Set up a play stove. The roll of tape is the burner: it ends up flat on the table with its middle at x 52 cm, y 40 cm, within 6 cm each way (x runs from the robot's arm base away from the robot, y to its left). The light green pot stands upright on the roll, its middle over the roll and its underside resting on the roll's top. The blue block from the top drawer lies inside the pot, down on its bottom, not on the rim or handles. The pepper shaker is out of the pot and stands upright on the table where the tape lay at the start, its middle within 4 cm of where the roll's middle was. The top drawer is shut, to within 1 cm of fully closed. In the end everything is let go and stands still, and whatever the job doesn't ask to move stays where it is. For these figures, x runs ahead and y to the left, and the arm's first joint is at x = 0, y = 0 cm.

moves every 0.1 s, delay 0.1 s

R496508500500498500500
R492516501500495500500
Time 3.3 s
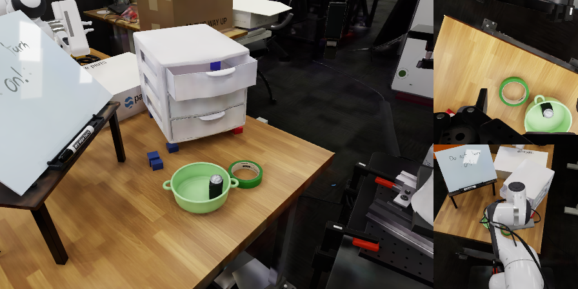C534 R562554411503600499464500407088e664474353

R484532501500491501489
R477545503500487501489
R470560503500483501481
R466570504500480501489
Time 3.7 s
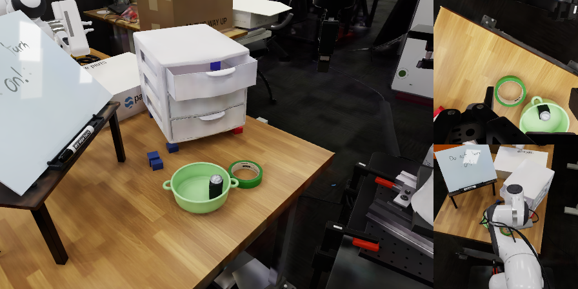C534 R558562411503600500471501404076e660471356

R462577505499478501481
R461580506499477500490
R460581507499476500481
R459582507500476500489
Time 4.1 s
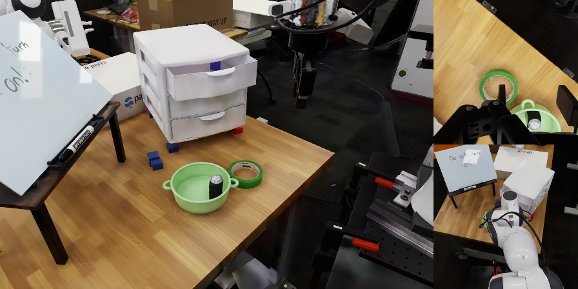C534 R547586411501600500494500400053e641466367

R458582508500476500492
R457581508499476500500
R458574508499479500500
R459568509499481501500
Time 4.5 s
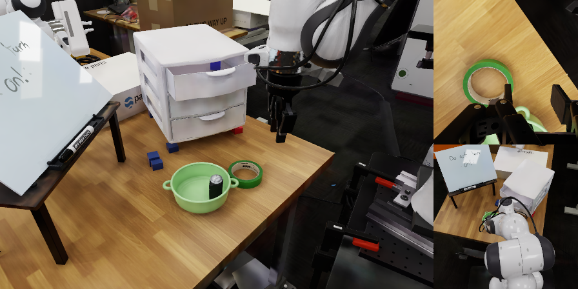C534 R539607411501600501515500401045e620465376

R465555509499485501500
R470543508500488501500
R478526506500492501500
R483513504500495502500
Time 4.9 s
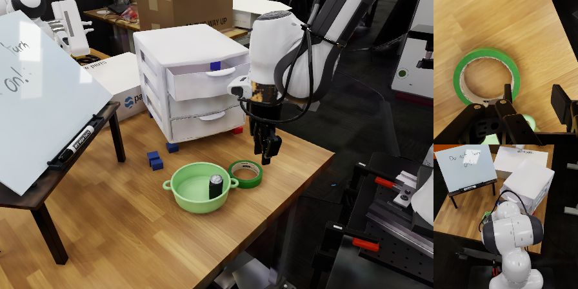C534 R531623413502600500529500404045e600470382

R488503503500497502500
R491499502
R492497501
R493498501
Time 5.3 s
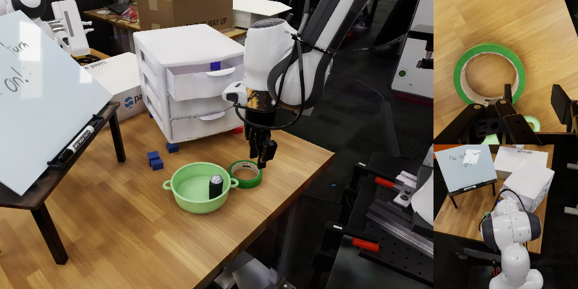C534 R529625414502600500531500405045e596472383

R494498501
R496499500
hold
hold
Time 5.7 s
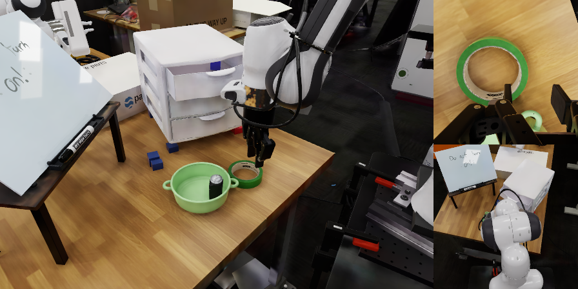C534 R528625414500600500532500405045e596472383

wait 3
R499510501500496500500
R496519501500492500500
R496535501500492500500
R497548501500494499500
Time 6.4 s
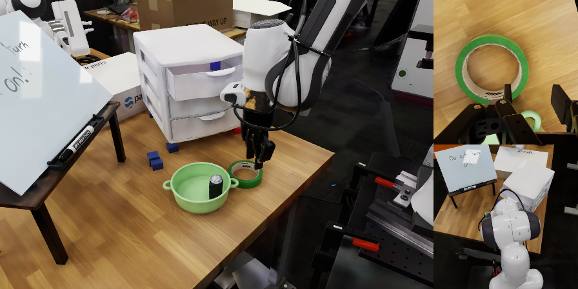C534 R527627413499600500536501407045e593474384

R499550502499496499500
R500547503
R500536504
R499525504
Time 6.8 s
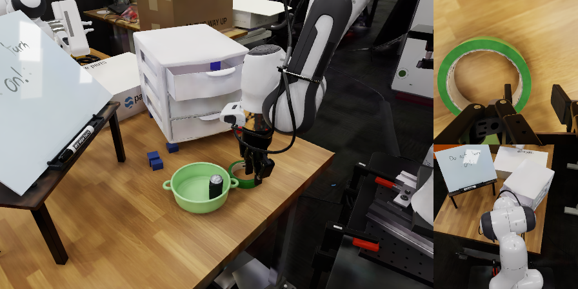C534 R528640413500600500540500409045e584480387

R499513504
R500505503
R500501502
R500499502
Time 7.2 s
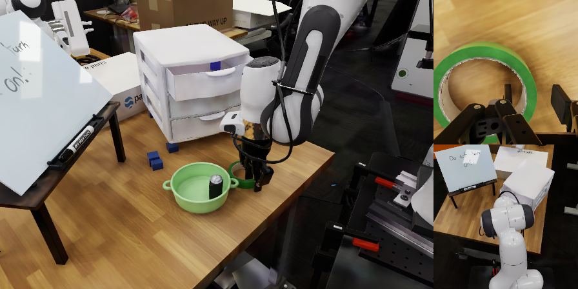C534 R528645413501600500541500409045e579484390

R500499502
R500499502
R500499502500501501460
R501499503500501501460
R501499502500500500460
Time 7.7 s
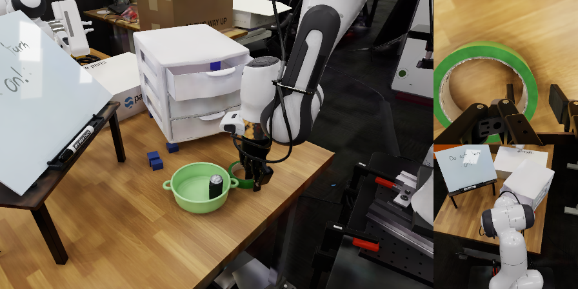C534 R527645413500600500540500409036e580484390

R501499500500500500470
R501499499500500500480
R502500499500500500486
R502500499500500499486
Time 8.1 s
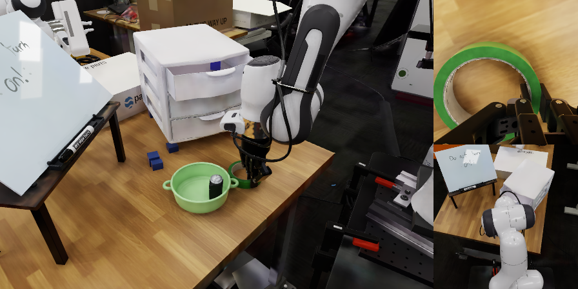C534 R527645414500600500540500408015e580484390

R502500499500500499486
R502500499
R502500499
R502500499
R502500499
R502500499
R502500499
R502500499
R504490498
R506481497
R506462497
R505445498
R496428494
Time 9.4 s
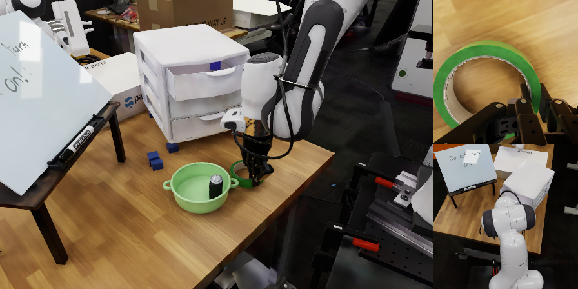C534 R528642413501600499541499409014e583481389

R490419489
R478427475501503502490
R470439464501505502490
R459460449501507502490
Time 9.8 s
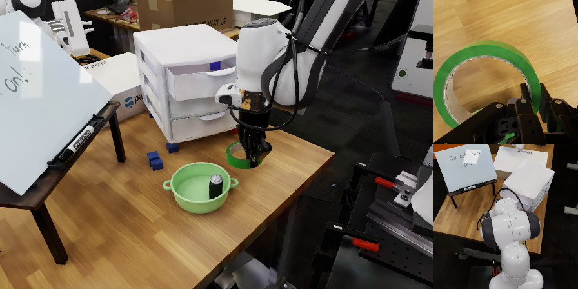C534 R525623410502600499540499408014e595473383

R448477440501508501490
R440489435500509501490
R436496434500509501490
R433501435500509501490
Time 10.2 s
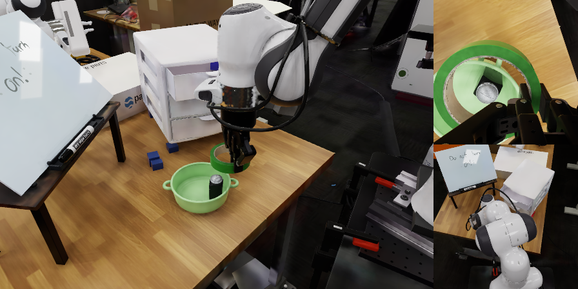C534 R512614391500600500534500406014e597471377

R432504436500509500490
R431505436500509500490
R430504435500509500490
R429505435500510500490
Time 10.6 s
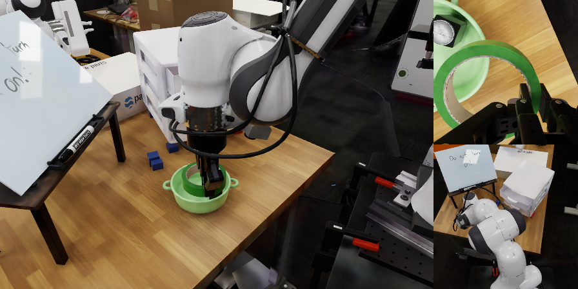C534 R496614371500600500527500404014e588476372

R429507434500510500490
R434518441500509500490
R440529447500508500490
R452544462500506500490
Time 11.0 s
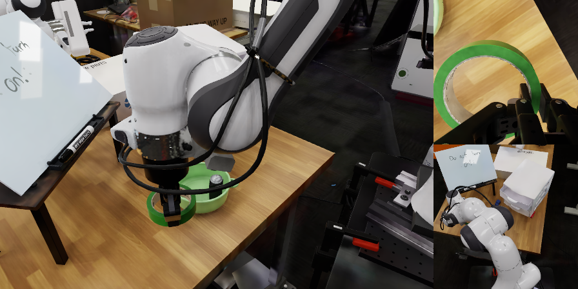C534 R480615352500600500519500402014e577484367

R462555474500504500490
R473553486
R478547493
R480530496
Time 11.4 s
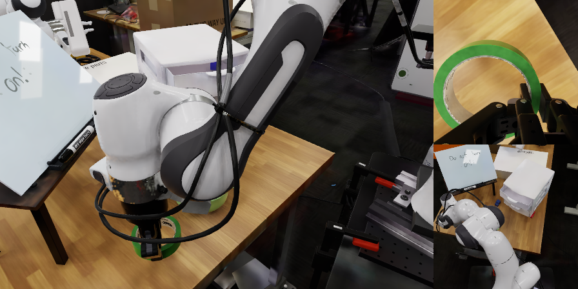C534 R473629345502600500516499401014e567494364

R482515497500501503490
R483504497500501503490
R485499497500501503490
R487498497500501503490
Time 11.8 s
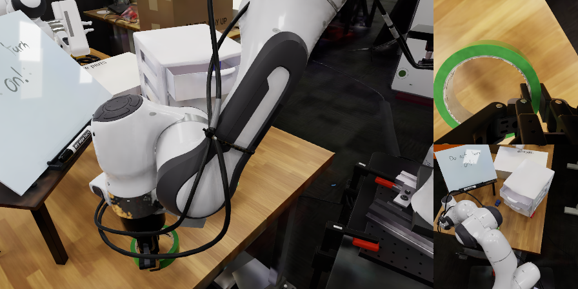C534 R472635345503600500516499401014e563499363

R489500497
R491501497
R493502498
R496503499
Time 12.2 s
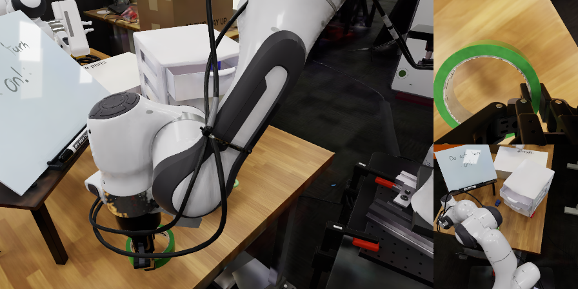C534 R470634344501600499515499401014e563500363

R498502500
hold
hold
hold
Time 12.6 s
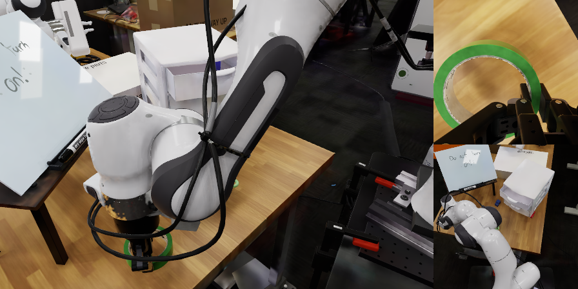C534 R469635344500600500515500401014e562501363

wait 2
R499507500
R497516499
R497523499
R496527499
R496525499
R496520499
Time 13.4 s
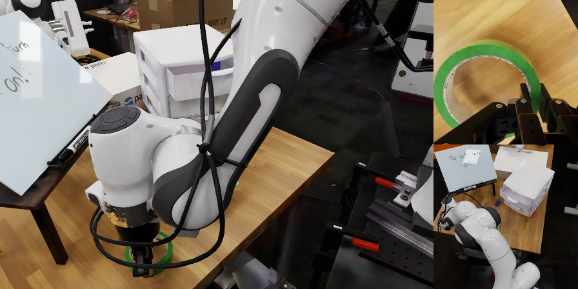C534 R468640344500600500515500401014e561503362

R496514499
R497510499
R498506500
R500504500
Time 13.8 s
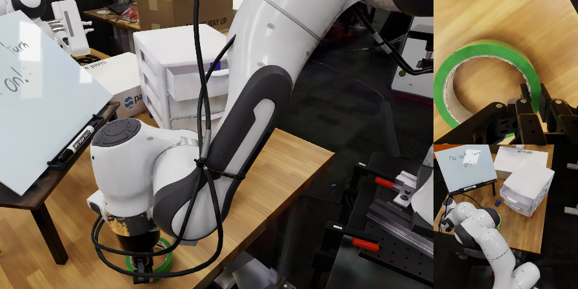C534 R468644344500600500515500401014e559507362

R501504500
R502504501
R503504501500500500528
R503504501500500500528
R503504501500500500528
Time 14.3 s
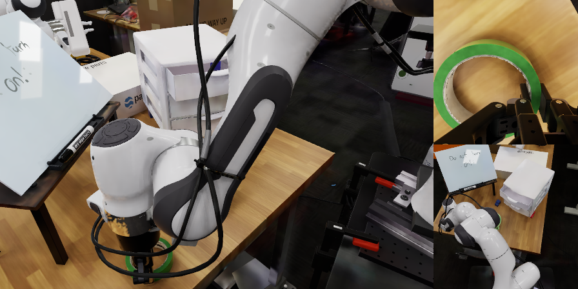C534 R468644344500600500515500401020e559507362

R504503501500500500517
R504503500500500500508
R504502500
R503501500
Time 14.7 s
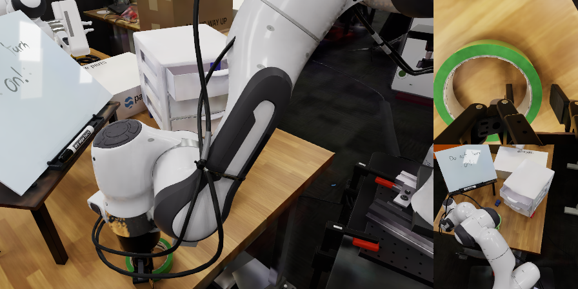C534 R468645344500600500515500401042e559507362

R503500500
R502500501
hold
hold
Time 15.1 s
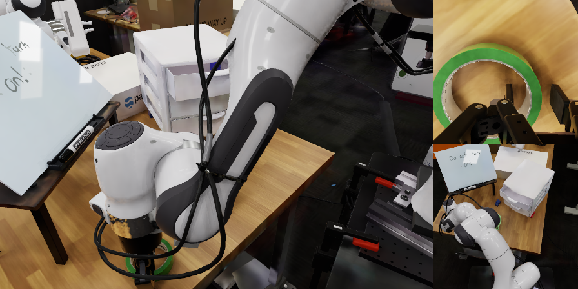C534 R469646344500600500515500401042e559507362

hold
R500498500
R500498500
R500498500
R500498500
R500498500
R502488500
R505478501
R506459501
R507443501
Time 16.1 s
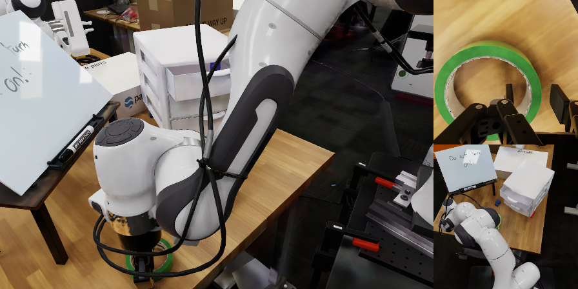C534 R468643344499600500515500401042e560505362

R510433505
R513430509
R522444523500503497500
R529459537500505497500
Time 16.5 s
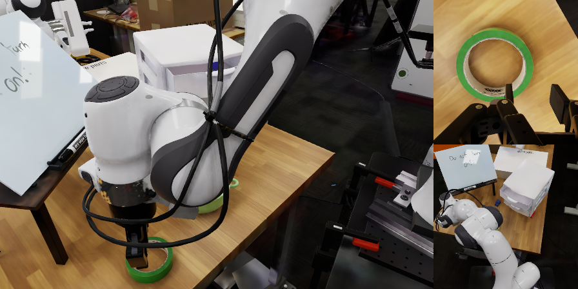C534 R467625345497600501515501401042e566495363

R540480556499508497508
R547493568498509497508
R551500576498510497509
R552501577497510499500
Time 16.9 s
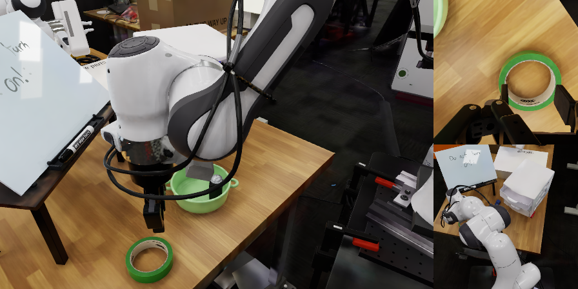C534 R476618361499600503507503400051e574486368

R552500576497509500505
R552498574497509500500
R547497567497508501500
R542496560497507501500
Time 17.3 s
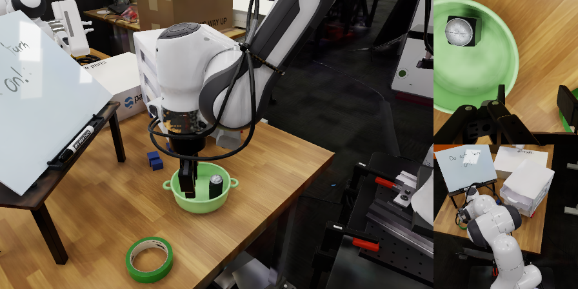C534 R490620386501600503495503400056e581481375

R533496546497505501500
R525497535497503501500
R514497518497501501500
R506497506497500501500
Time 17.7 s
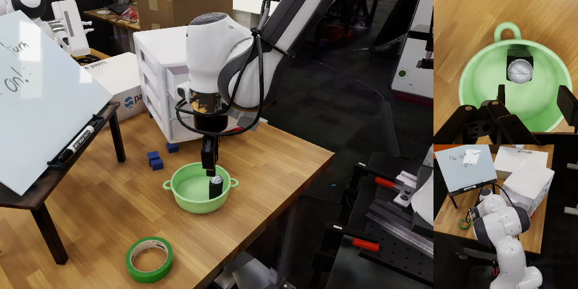C534 R501620402501600502487502401056e586477380

R501497499497499501500
R499497497498498502500
R498498497498498502500
R498498497498498501500
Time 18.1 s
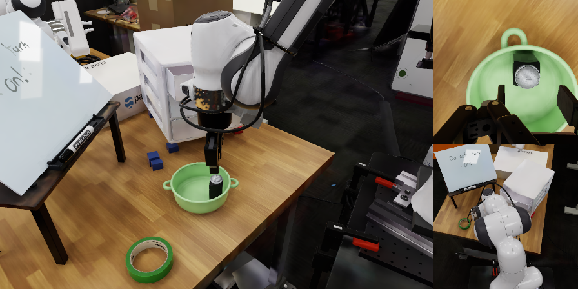C534 R502620403501600502486502401056e586477380

R499498498
R499498499
hold
hold
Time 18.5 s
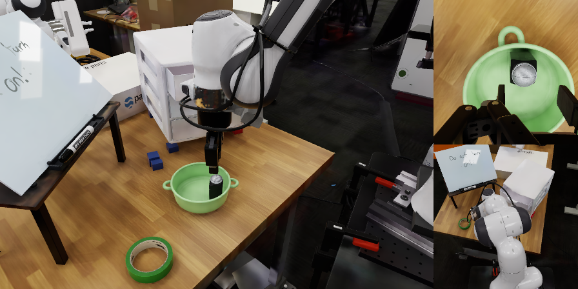C534 R502619402500600501488501401056e587477380

hold
hold
hold
hold
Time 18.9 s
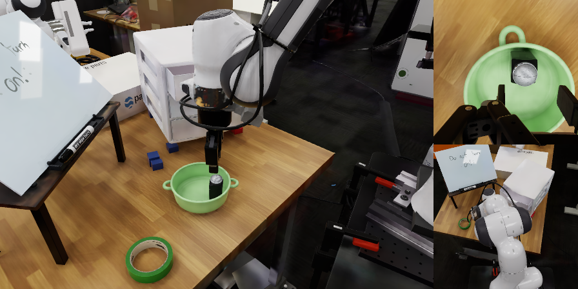C534 R502619403500600500488500401056e587477380

R498510500
R496519501500499500500
R496533502500498500500
R494544503500497500500
R494548503
R494546503500497501500
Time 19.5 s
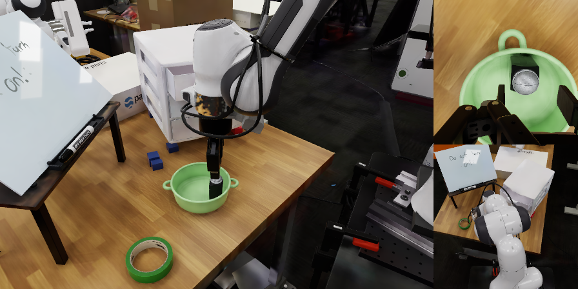C534 R503625402501600500490500401056e584479381

R493537503
R492529503
R491519503
R491512502
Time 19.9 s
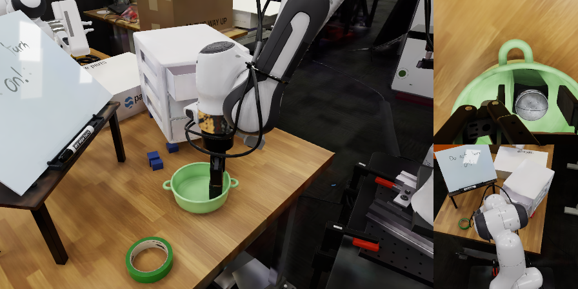C534 R504634402501600500492500400056e578483383

R491508502
R491506502
R492507502500500501460
R492507502500500501460
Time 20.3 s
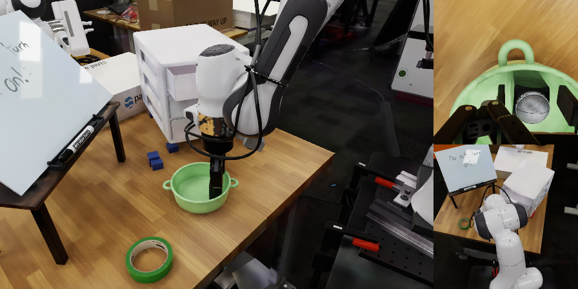C534 R504635402501600500492500400054e577484383

R493507502500500501460
R495506502500500500460
R497505501500500500467
R499505501500500500468
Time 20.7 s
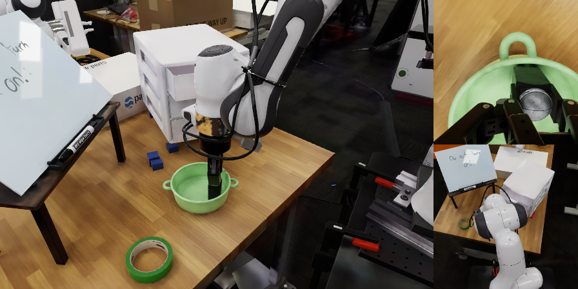C534 R502636403500600500492500400032e577485384

R500505500500500500468
R500505500500500500468
R500505500
R500505500
R500505500
R500505500
R500505500
R500505500
R500505500
R503495500
R505484499
R505464499
R506444499
R512432502500499499490
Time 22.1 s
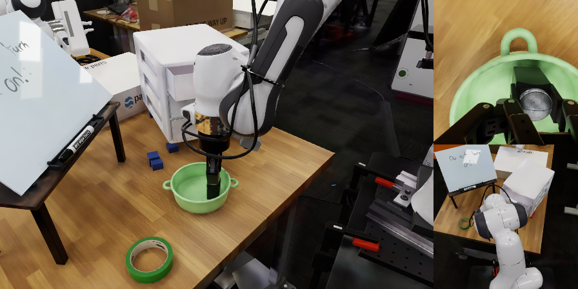C534 R501634403499600500492500400032e578484383

R519428504
R530441509500490498490
R539458512501481498490
R551477517501474498490
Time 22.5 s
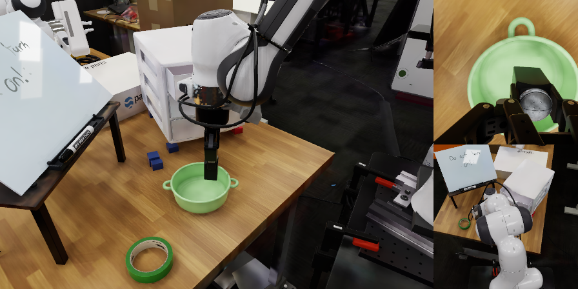C534 R501618406498600500497500400032e587477382

R557489521501470497490
R558496521501466498490
R554499521501464499490
R547508517501471500490
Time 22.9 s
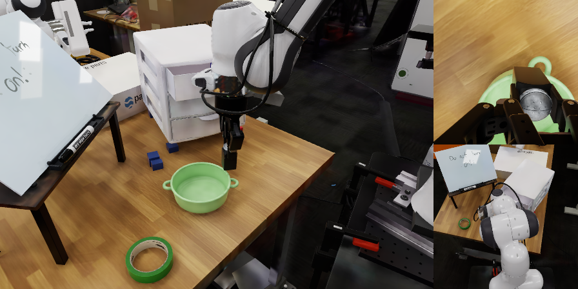C534 R513617413500600499527499404032e593474384

R541516513501479500490
R530522506501488501490
R520526502501494501490
R512518498
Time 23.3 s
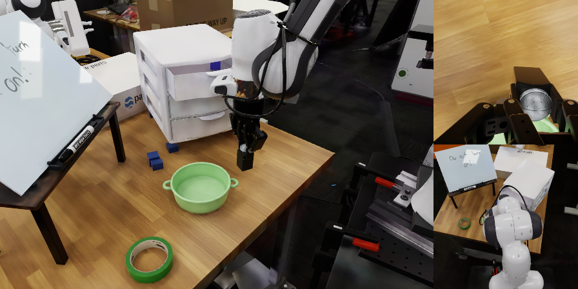C534 R523623418500600500546499411032e594474386

R507510497
R505501497
R504495498
R504493499
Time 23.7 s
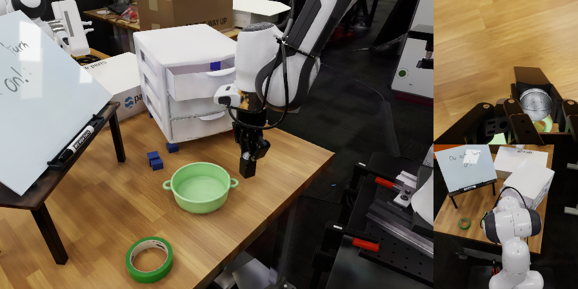C534 R524629418500600500548500412032e591475388

R504493499
R504493499
R504493499
R505494499
R505495499
R504497499
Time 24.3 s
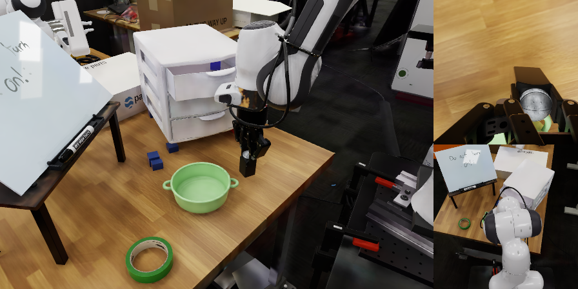C534 R524627418499600500548500412032e592475387

R502499499
hold
hold
hold
